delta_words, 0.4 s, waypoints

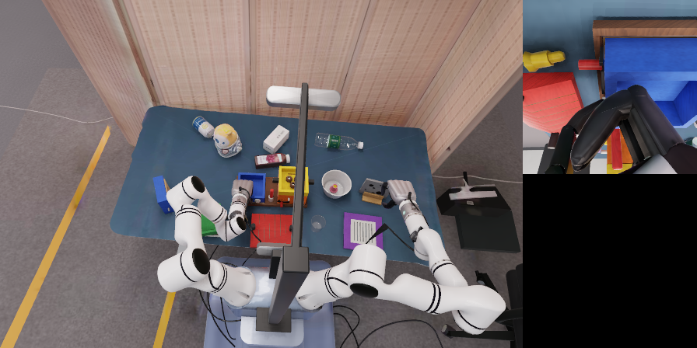R 467 1094 516, -41 90 14, 6 -12 99, 30, tips -17 92 123, -33 117 147, -32 73 91, -46 74 76, -62 80 65. L -34 1244 588, 50 86 0, 3 -2 100, 9, tips 14 93 110, 41 107 143, 35 74 84, 48 75 70, 64 78 60. Camera 1301, 1 87 49, 100 -1 0

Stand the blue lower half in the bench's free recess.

R right 0 tipaway 0 open 4t500500500i500499500 L down 3 near 2 tipaway 0 close 9i500500500
